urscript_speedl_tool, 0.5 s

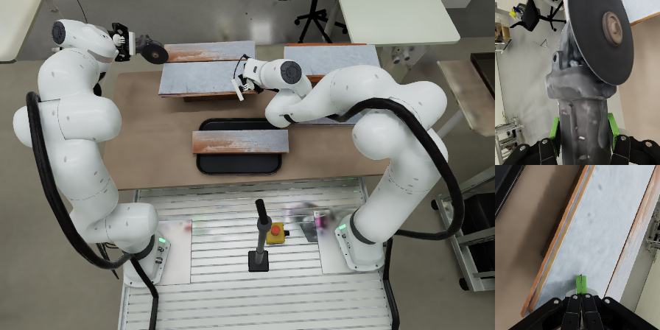R -18 919 810, -41 72 57, -43 -70 58, 1. L -493 880 958, 29 73 62, -5 66 -75, 62. Camera 1069, -1 91 42, 100 2 0

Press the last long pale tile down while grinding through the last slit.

speedl(in_tool([-0.001, -0.004, 0.004, 0.00, 0.00, 0.00]), a=5) # right
rq_move(254) # right
speedl(in_tool([-0.001, -0.003, 0.003, 0.01, 0.02, 0.04]), a=5) # left
rq_move(194) # left
